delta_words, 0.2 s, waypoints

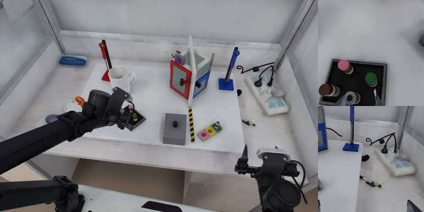R 316 608 300, 17 9 98, 98 -10 -16, 88. L -140 622 458, 41 67 62, 81 6 -59, 29. Camera 710, -2 78 62, 100 2 0

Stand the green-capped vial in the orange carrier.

R right 0 L right 9 down 2 near 2 tipaway 7 ccw 9 tipright 5 close 1
